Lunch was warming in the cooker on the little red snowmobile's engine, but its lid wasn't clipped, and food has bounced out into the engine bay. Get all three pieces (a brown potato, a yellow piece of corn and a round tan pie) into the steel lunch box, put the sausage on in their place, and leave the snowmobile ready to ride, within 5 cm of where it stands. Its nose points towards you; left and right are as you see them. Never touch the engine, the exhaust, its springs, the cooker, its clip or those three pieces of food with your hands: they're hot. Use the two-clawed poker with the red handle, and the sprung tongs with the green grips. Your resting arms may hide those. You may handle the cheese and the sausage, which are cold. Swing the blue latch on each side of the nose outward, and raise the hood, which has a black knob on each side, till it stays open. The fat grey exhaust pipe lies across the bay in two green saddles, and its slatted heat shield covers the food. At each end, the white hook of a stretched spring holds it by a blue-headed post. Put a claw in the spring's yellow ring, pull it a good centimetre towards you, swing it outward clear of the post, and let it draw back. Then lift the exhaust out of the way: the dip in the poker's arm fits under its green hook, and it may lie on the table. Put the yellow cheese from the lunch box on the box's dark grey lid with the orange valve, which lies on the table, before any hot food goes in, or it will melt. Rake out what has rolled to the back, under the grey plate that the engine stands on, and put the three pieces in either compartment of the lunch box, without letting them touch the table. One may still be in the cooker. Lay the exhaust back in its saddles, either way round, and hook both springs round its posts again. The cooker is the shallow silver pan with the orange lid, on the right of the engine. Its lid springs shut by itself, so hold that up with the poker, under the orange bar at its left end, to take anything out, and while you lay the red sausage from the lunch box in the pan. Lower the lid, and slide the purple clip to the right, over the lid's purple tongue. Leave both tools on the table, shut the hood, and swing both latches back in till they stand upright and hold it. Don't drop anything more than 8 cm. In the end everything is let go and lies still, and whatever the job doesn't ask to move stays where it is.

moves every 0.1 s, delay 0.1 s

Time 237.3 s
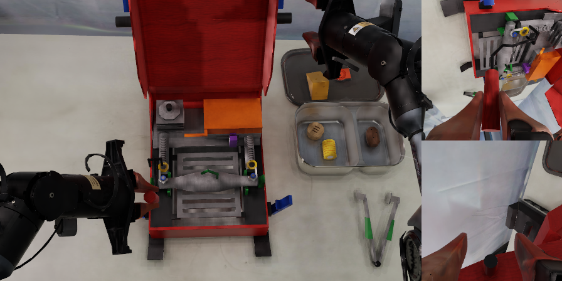C564 R543674394466554577502582443057 L478696319555579529491471595018

L500498500
L501499503502500500490
L501499503
L501499503
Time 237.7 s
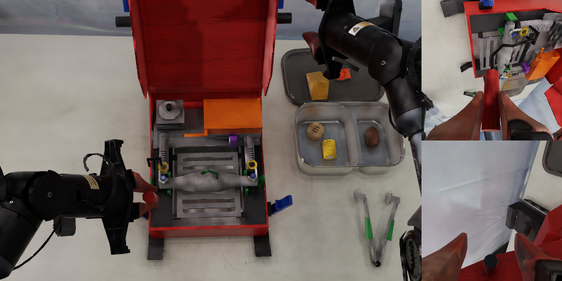C564 R543674394466554577502582443057 L478696319555578529491470595018

hold
hold
hold
R495500500 L488492497501500500504
R489499500 L476484493
